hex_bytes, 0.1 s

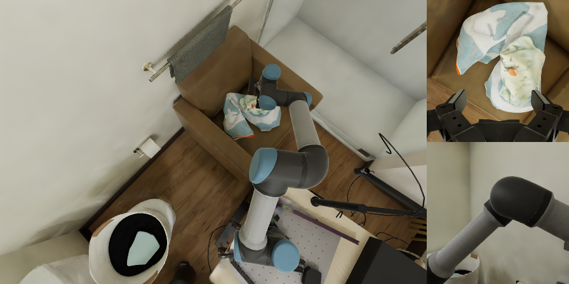R 257 1074 497, 0 100 0, 15 0 99, 85. Camera 1102, 0 98 22, 100 0 0

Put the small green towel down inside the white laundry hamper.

7B989291C7FF8007E8002
